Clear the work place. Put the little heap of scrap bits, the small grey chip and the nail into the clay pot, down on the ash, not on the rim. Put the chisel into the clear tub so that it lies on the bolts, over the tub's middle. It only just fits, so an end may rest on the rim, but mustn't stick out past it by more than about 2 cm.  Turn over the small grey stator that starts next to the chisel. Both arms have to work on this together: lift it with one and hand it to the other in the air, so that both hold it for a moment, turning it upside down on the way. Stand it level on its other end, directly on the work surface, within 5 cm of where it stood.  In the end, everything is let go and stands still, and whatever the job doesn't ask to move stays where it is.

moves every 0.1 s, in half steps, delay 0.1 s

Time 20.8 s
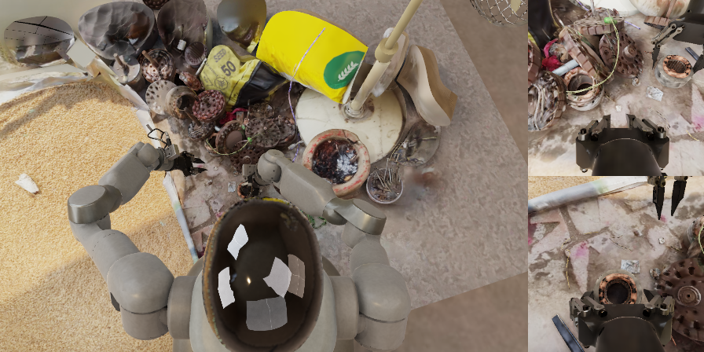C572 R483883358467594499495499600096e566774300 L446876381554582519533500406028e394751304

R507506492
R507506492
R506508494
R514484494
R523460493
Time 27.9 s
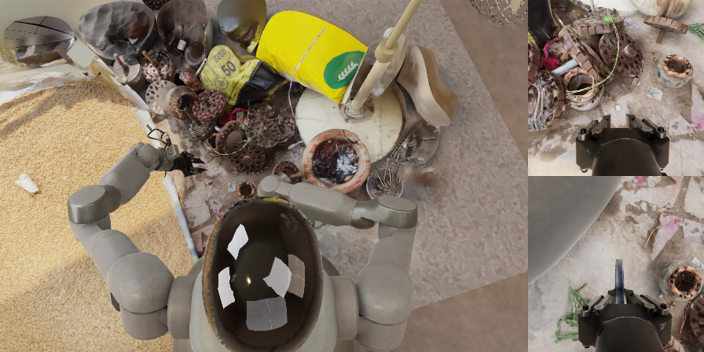C572 R509873333501600499432501574017e587765302 L446877381554582519533500406028e394751304

R495496503
R497496503
R497496501
R497496501
R497496501
R497496503
R497496503
R497496501
R497498501
R522484503
R549470505
R567462509
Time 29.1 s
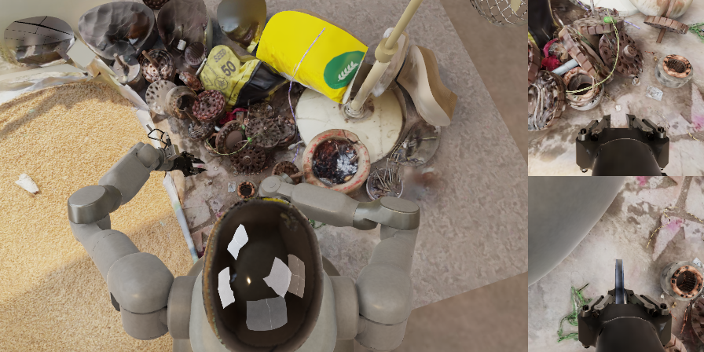C572 R515869333501600499432501573017e593763300 L446877381554582519533500406028e394751304

R565462506
R563464506
R563464506
R567464509
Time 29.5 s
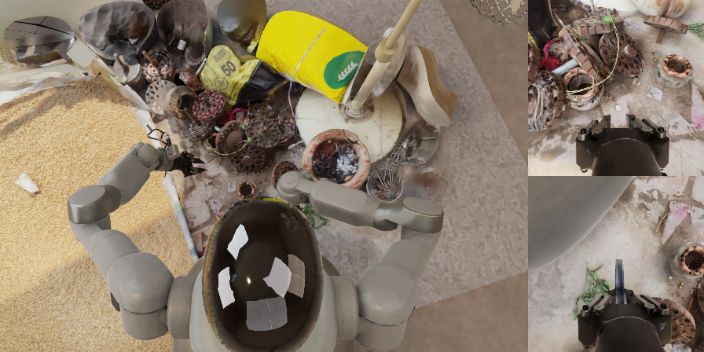C572 R528863334501600499432501573017e604757297 L446877381554582519533500406028e394751304

R567466509
R568472511
R569474514
R570478516502510501490
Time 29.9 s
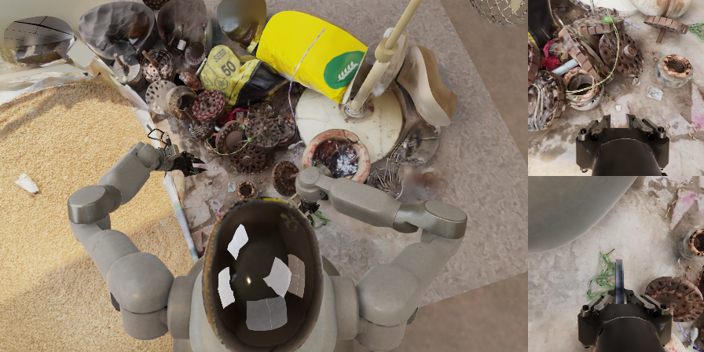C572 R540858335501600499432501573017e612751293 L446877381554582519533500406028e394751304

R570480518503518499490
R572484519501520496490e535466484
R569488520501520498490e530468484
R572492525503520497490
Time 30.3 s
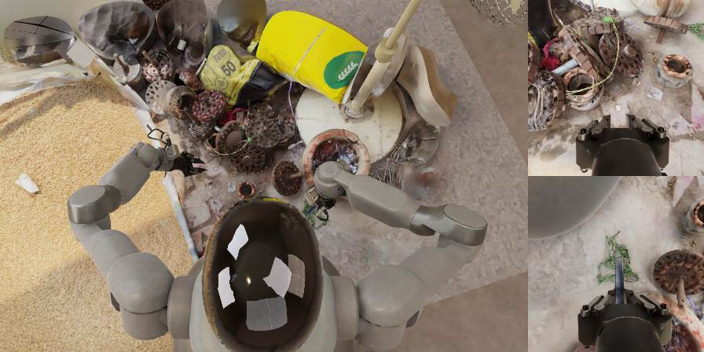C572 R553855339501600500442501581017e619746289 L446877381554582519533500406028e394751304

R577498523501522496490
R572498523501520496490
R574498526501520496490
R572498525501520496490
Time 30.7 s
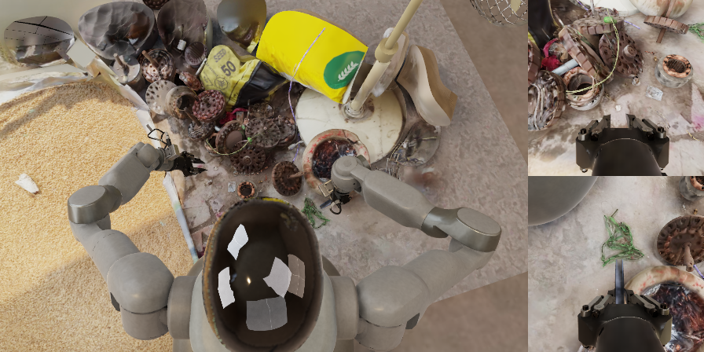C572 R568854344504600500455502589017e624742285 L446877381554582519533500406028e394751304

R574498526503522497490
R574496526503522499490
R574496524501520498490
R576498526501520496490
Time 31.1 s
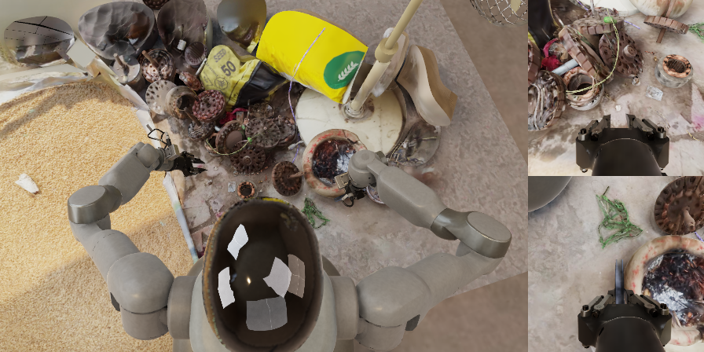C572 R582854348506600500468502595017e626739283 L446877381554582519533500406028e394751304

R571498527501520496490
R571496527503522497490
R573496528503522497490
R547496517501512498490
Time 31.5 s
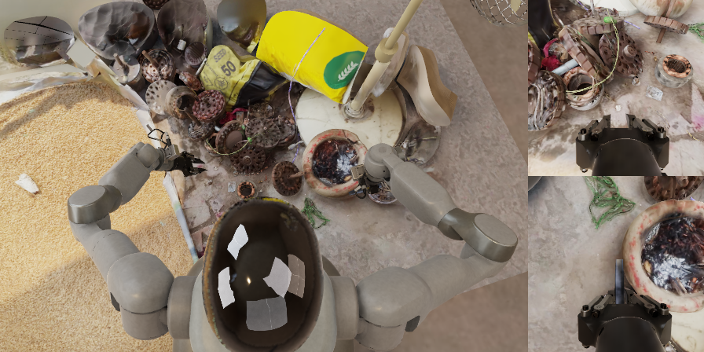C572 R594854352508600500480501598017e628738281 L446877381554582519533500406028e394751304

R541498515501510498490
R539496517503512499490
R543498518503514499490
R527498513500508500490
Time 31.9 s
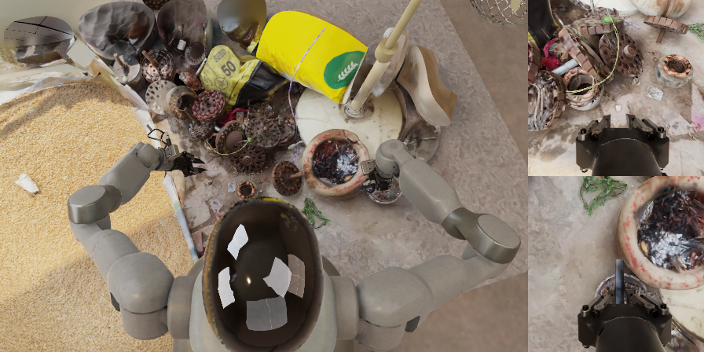C572 R603854355509600500487501599017e628737281 L446877381554582519533500406028e394751304

R522498511500506500490
R520496511500506500490
R520496511501506498490
R518498510503506499490
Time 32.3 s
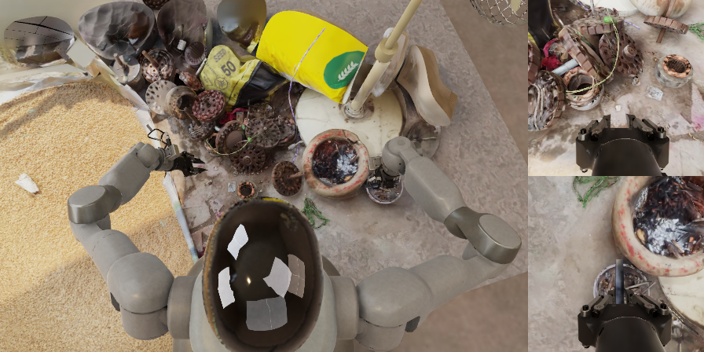C572 R607854356510599500491501600017e628737281 L446877381554582519533500406028e394751304

R514498509502506501490
R514498509
R517498506500506500490
R515498505
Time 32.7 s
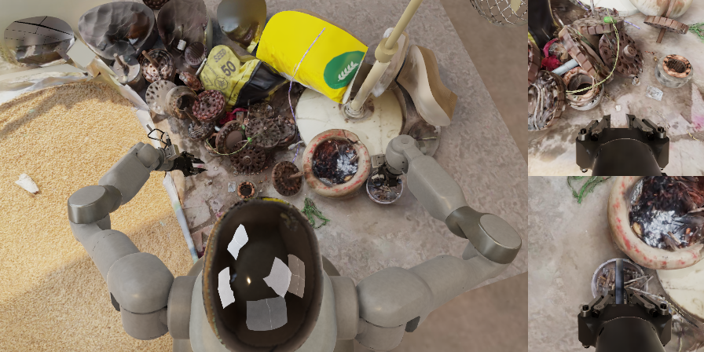C572 R610854357510599500494501600017e628737281 L446877381554582519533500406028e394751304

R509498505
R504498506
R501498504
R499498504
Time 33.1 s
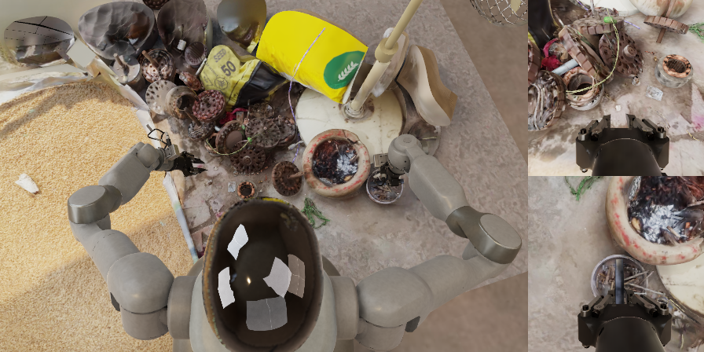C572 R611854357510599500495501600017e628737281 L446877381554582519533500406028e394751304

R499498504
R499498504
R499498504
R499498504
R499498504
R497498501
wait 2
R500514500
R503528499
R506540496
R506542496
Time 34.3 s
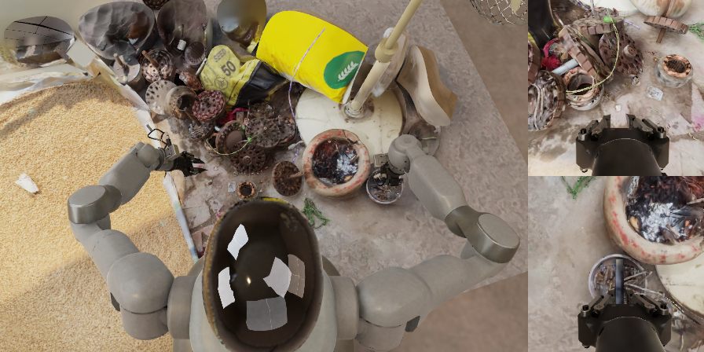C572 R611857358510600501495500600017e627739282 L446877381554582519533500406028e394751304

R504536495
R499530496
R499518496498500499519
R499508496498500499519
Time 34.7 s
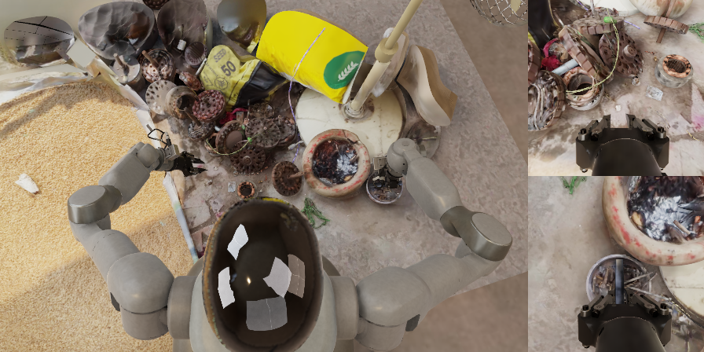C572 R612863358510600500495500600018e626741283 L446877381554582519533500406028e394751304

R501504498500500500516
R501504498500500500505
hold
R501502496
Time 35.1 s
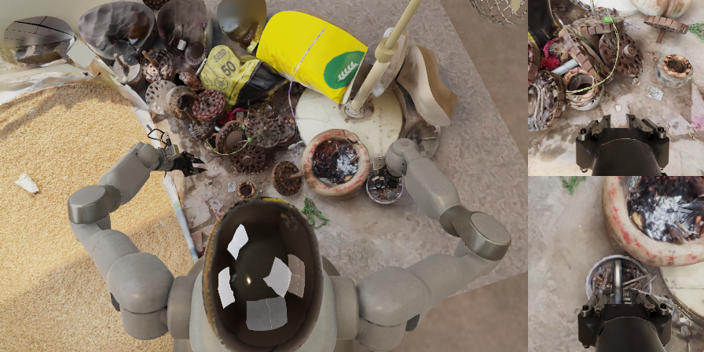C572 R612863358510600500496500600034e627740282 L446877381554582519533500406028e394751304

R499502496
R506458494
R513414494
R544398495
R567408488
R583418478
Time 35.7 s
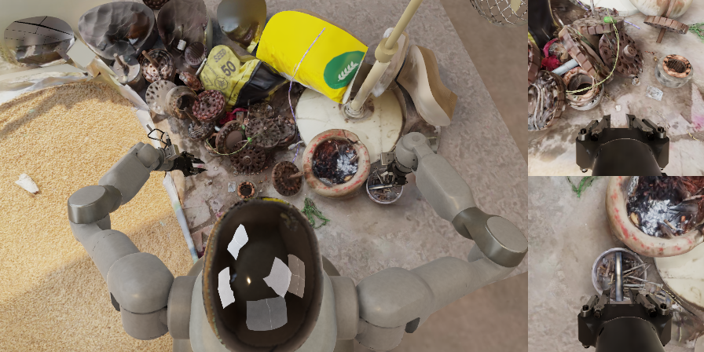C572 R620844355510600500495501600034e632731276 L446877381554582519533500406028e394751304

R584418481
R552450489
R520484496
R495502496
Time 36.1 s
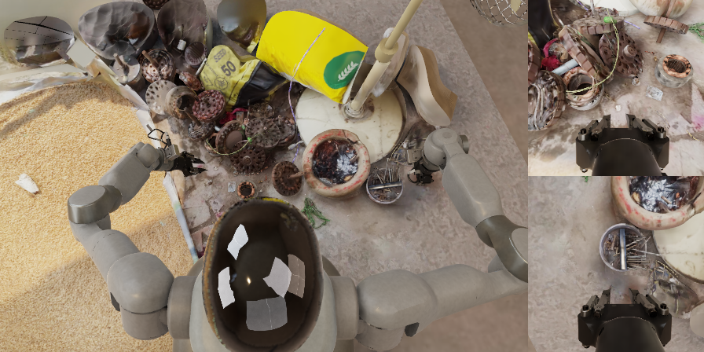C572 R629835354510599501496500600034e636725271 L446877381554582519533500406028e394751304

R495502496
R497502497
R497502497
R497502497
R497502497
R497502497
R497502497
R499502497
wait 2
L515520505500502500500
L530542510500504500500
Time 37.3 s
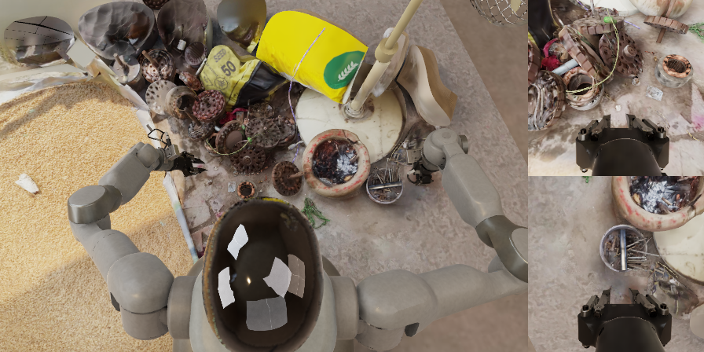C572 R629835354510599500496500600034e636725271 L446878382554582519533500406028e398753305

L539554508
L531556508
L511542506
L499528504
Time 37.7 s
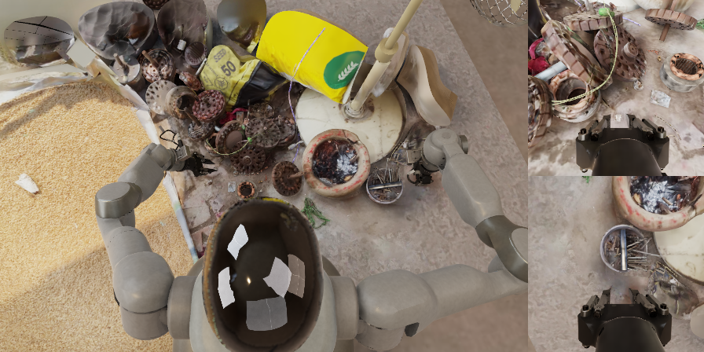C572 R629836354510599500496500600034e636725271 L455888384555582518531500405028e409759308

L493514502499500502495
L492506499499500502495
L499502497500500500495
L499502497500500500495
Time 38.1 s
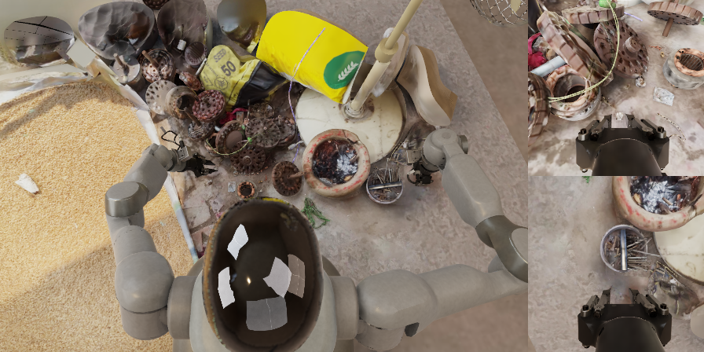C572 R629836354510599500496500600034e636725271 L454889384555582518531500405023e412761309

L499502497500500500495
L499502497500500500495
L499500497500500500495
L498500499500500500495
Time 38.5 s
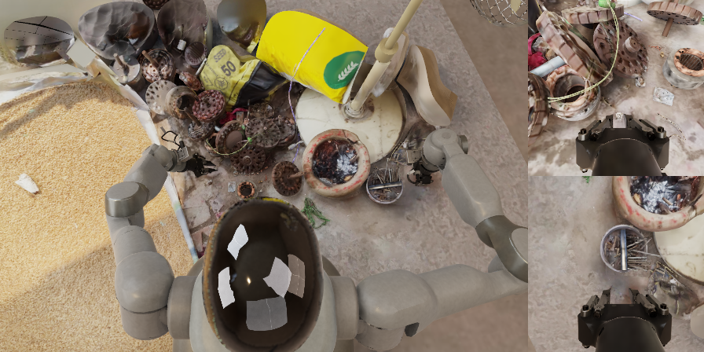C572 R629836354510599500496500600034e636725271 L454889384555582518531500405018e412761309

L498502499500500500495
L498502499500500500495
L501500498500500500495
L503500497500500500495
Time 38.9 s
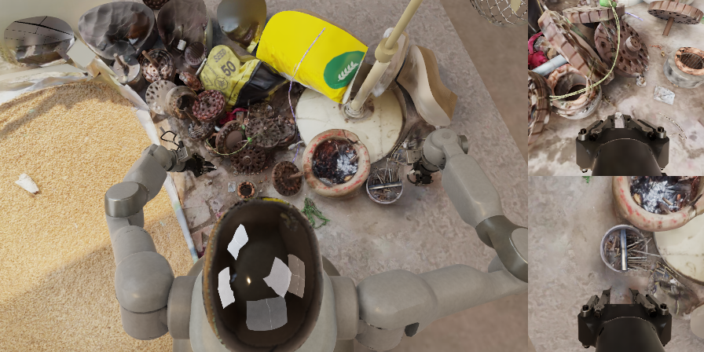C572 R629836354510599500496500600034e636725271 L454888384555582518531500405012e412761309

L503502497500500500495
L499502497499500502495
L499502497499500502495
L491490495500500500508
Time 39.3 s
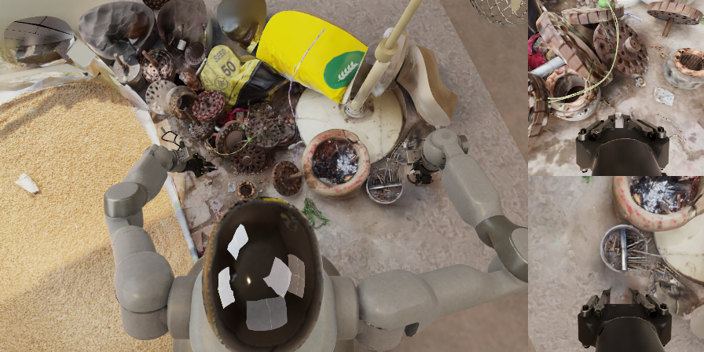C572 R629836354510599500496500600034e636725271 L454889384554582518531500405011e410760308

L483478494
L467444492
L462416488
L480436496
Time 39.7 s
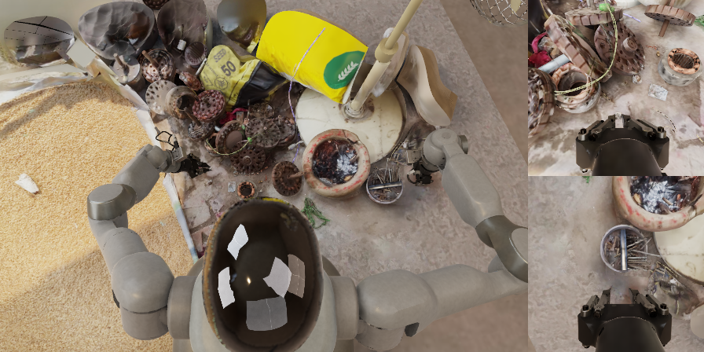C572 R629836354510599500496500600034e636725271 L445878382553583519532501405012e400755306

L509474499
L520496496
L504500499
hold
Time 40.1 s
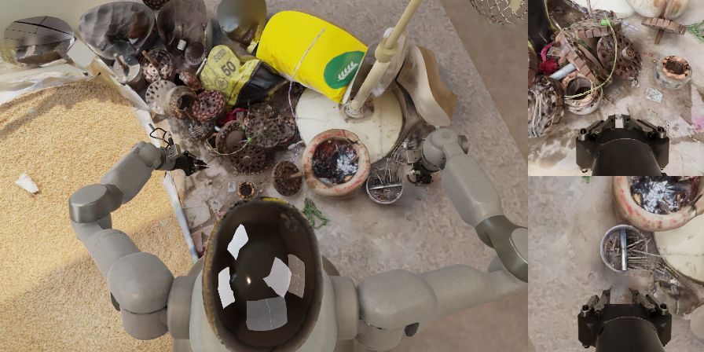C572 R629836354510599500496500600034e636725271 L448876381555582518531500405012e395751304

hold
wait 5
L521484486501498498500
L542468474501496496500
L561460461501498492500
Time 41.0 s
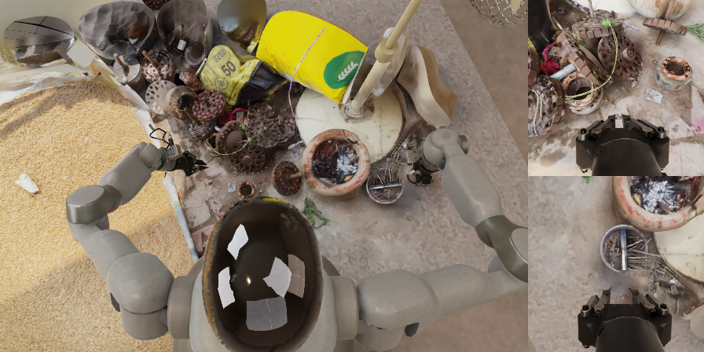C572 R629836354510599500496500600034e636725271 L449874380554582520534501406012e392750302

L567458461501500490500
L565458462502498492500
L560458463502498492500
L565458460502498492500
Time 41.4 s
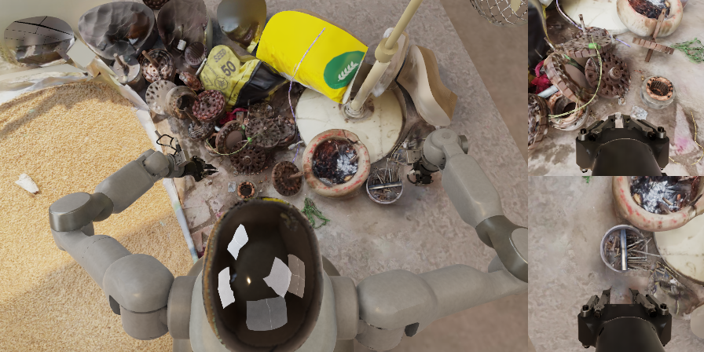C572 R629836354510599500496500600034e636725271 L461866373558579522535500407012e385747297

L562460463502498492500
L566460464502498492500
L566462471502496492500e491508476
L571466475501498492500e499514483
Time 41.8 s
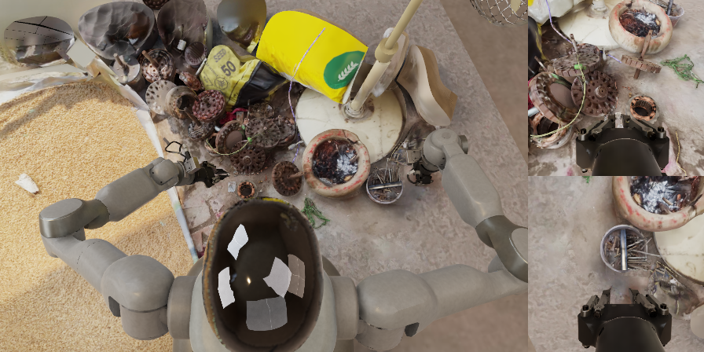C572 R629836354510599500496500600034e636725271 L473859367560576526539501408012e382746293

L574470480502498492500
L575472490502498494500
L580476488502500494500
L578480498
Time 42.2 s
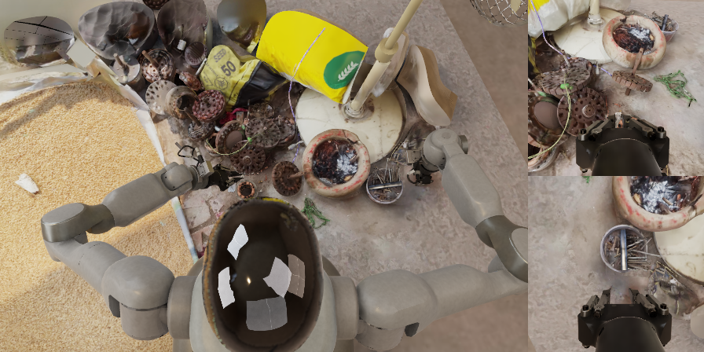C572 R629836354510599500496500600034e636725271 L488854364562573528540501408012e385749293

L577484497501498496500
L577484502502498494500
L575484501
L573486500501498496500e535536503
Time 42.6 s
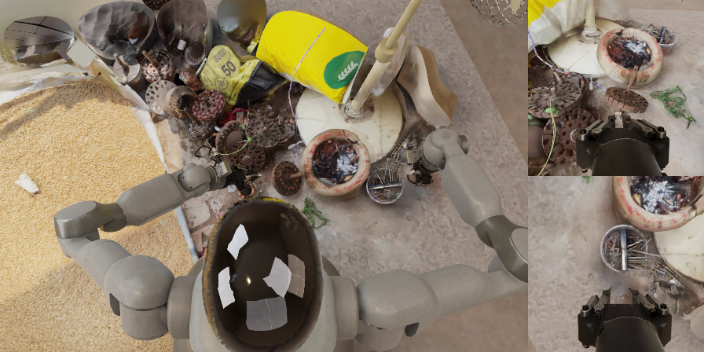C572 R629836354510599500496500600034e636725271 L503851365564571529541500409012e391755295

L575484501e536538499
L575484501502498494500
L575484503502498494500
L573486502501498496500
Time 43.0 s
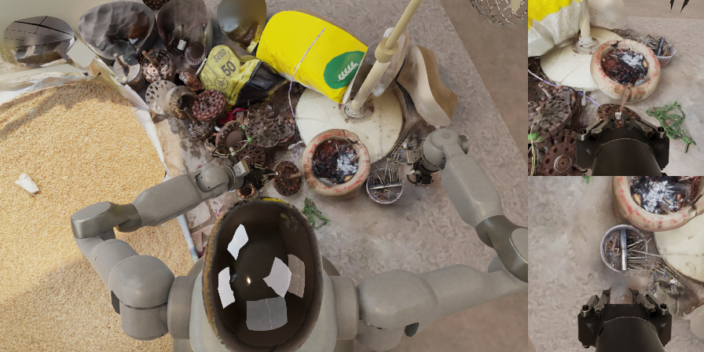C572 R629836354510599500496500600034e636725271 L516848365565569531542500409012e397760296

L573488502501498496500
L573486502501498496500
L570488504501498496500
L572486504501498496500
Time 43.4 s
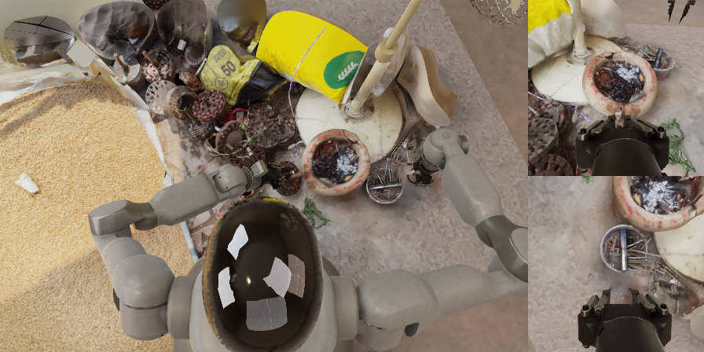C572 R629836354510599500496500600034e636725271 L533846365567567532544500410012e407766299

L572488506501498496500
L571492508504498495500
L569496514503496497500
L568508518
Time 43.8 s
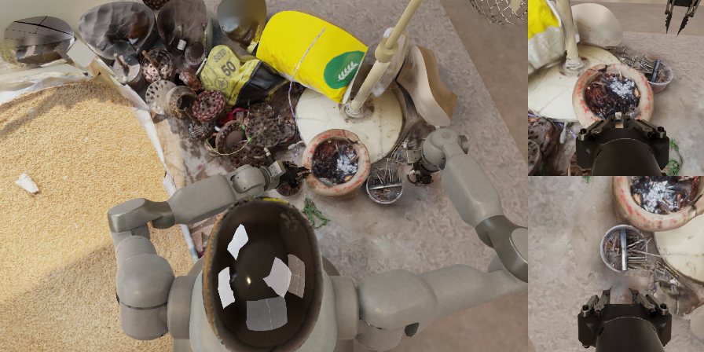C572 R629836354510599500496500600034e636725271 L545845366568565534545500411012e417769301

L567516521
L557528531
L552536534
L548542534
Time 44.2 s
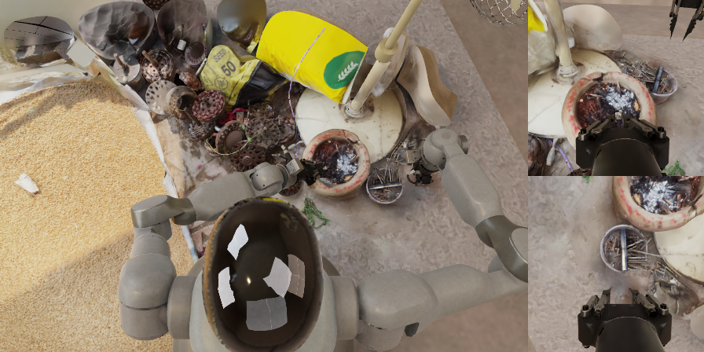C572 R629836354510599500496500600034e636725271 L559849371568565535546500411012e431772305

L545544536
L545546537
L545546537
L531536529
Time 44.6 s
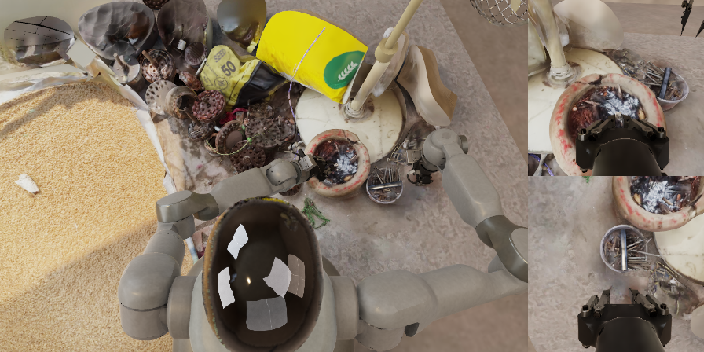C572 R629836354510599500496500600034e636725271 L570857377568564534545499411012e445772307

L516526522
L504516514502500501516
L500504506500500500516
L499500502500500500512
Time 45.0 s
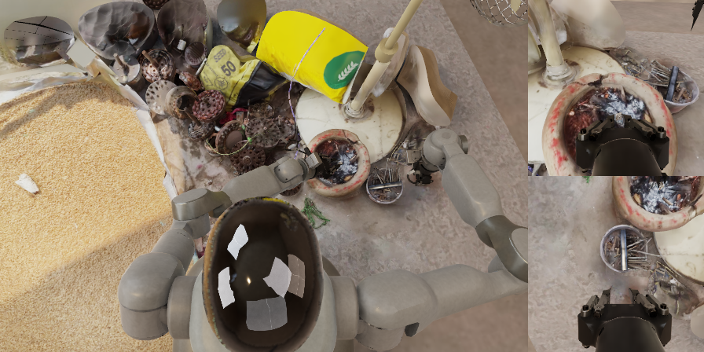C572 R629836354510599500496500600034e636725271 L572861379568565535546500411023e453771308

hold
L501498504
L501498504
hold
L473460485
L447424468
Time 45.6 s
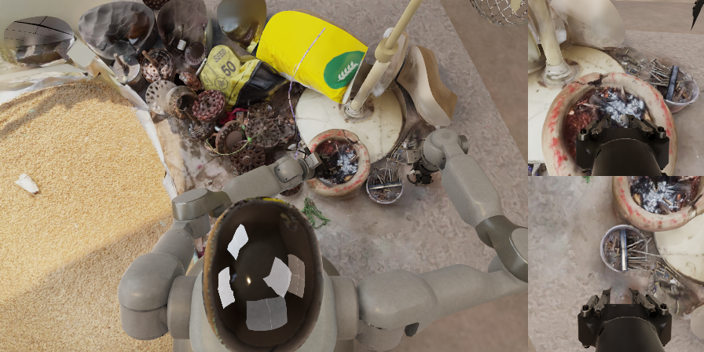C572 R629836354510599500496500600034e636725271 L567857378567566535546500411026e448771308

L466438474
L506468481
L514490488
L504500495
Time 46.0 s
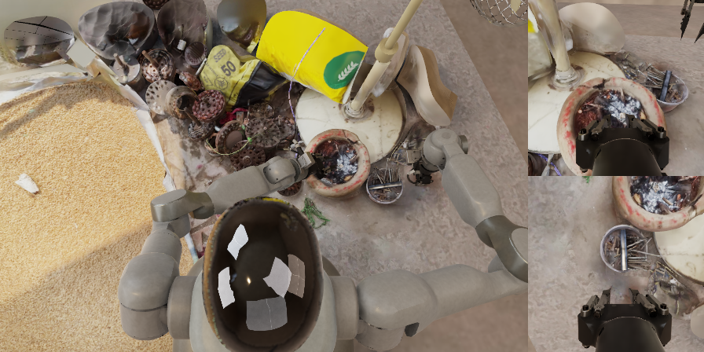C572 R629836354510599500496500600034e636725271 L565851376568564535546500411026e439771307

hold
hold
L479494481
L458486461
L447482449
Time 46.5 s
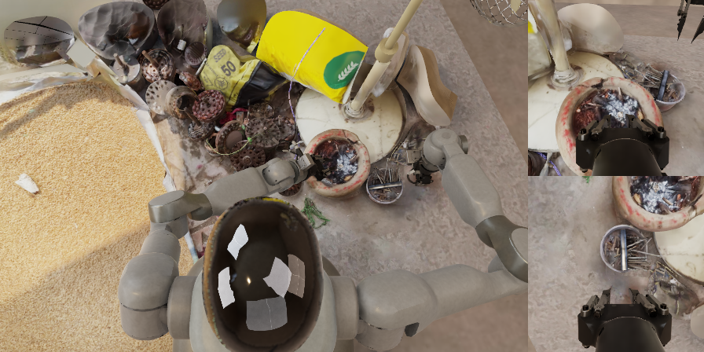C572 R629836354510599500496500600034e636725271 L561850372568565535546500411026e435772306

L454476447
L457474451
L451478455
L443482463500498500500
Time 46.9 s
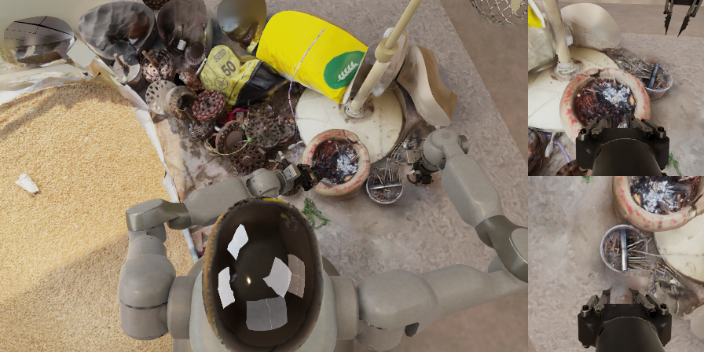C572 R629836354510599500496500600034e636725271 L550847363568565535546500411026e421772300

L439488468500496500500
L435494479498490499500
L433498487497484501500
L432502497497484501500
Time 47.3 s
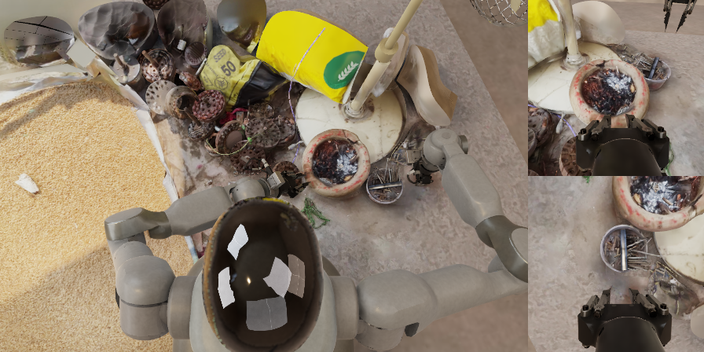C572 R629836354510599500496500600034e636725271 L536846359564566539552500415026e409770294

L435506500497486501500
L431508507497484503500
L431508505497484503500
L431508505497484501500e462482481
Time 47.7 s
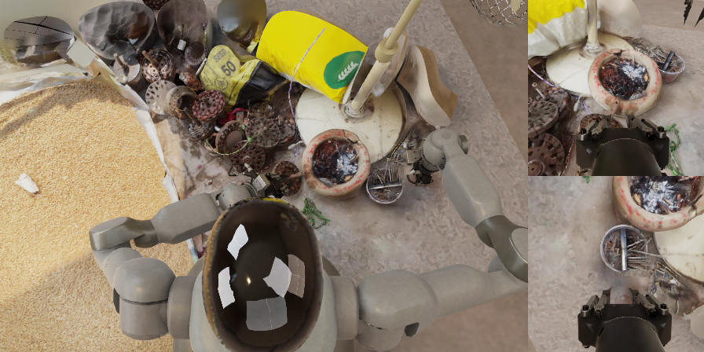C572 R629836354510599500496500600034e636725271 L523848360558568544561499421026e401769288

L429510506497484501500e462482481
L429510506499486504500
L431508505499484504500
L431508507497484503500
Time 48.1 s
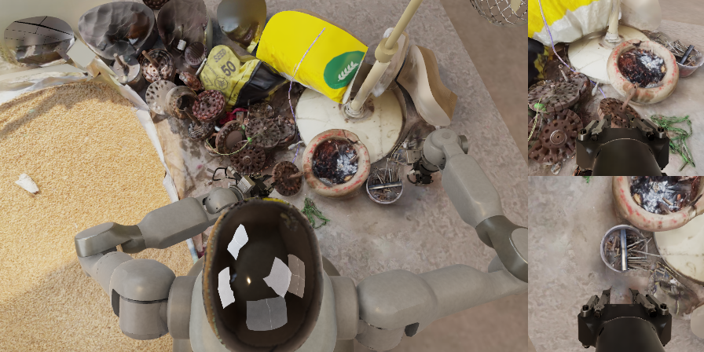C572 R629836354510599500496500600034e636725271 L506851361550570550571499430026e394765282

L431510505497484501500
L428508508499484502500
L427512504497484503500
L430510509497484503500
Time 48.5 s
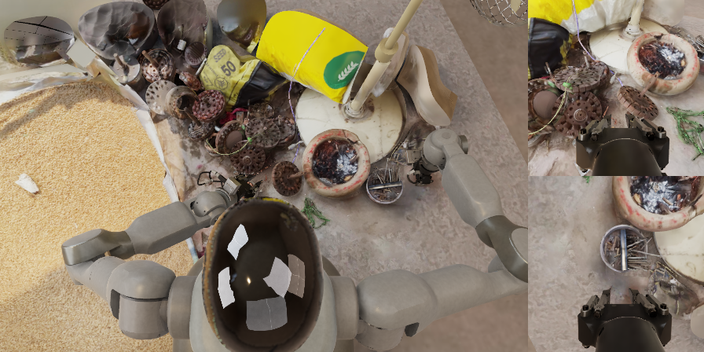C572 R629836354510599500496500600034e636725271 L492853362543572554579499438026e389763278

L431510512497484503500
L431516513497484503500
L432520516499484504500
L434528523499488502500
